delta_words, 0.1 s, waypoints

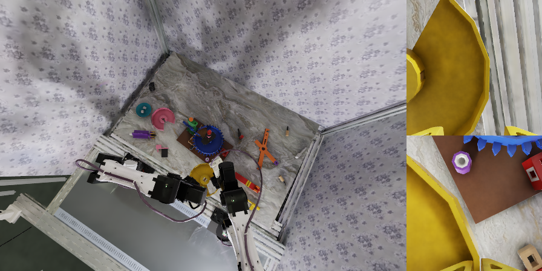R 75 777 -5, -16 92 36, 90 -2 44, 3. L -53 726 -78, 21 97 -13, -62 3 -78, 32. Camera 942, 0 97 23, 100 0 0

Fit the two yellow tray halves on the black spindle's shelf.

R right 0 ccw 1 tipleft 1 close 3 L near 9 tipnear 2 cw 1 tipleft 1 close 1
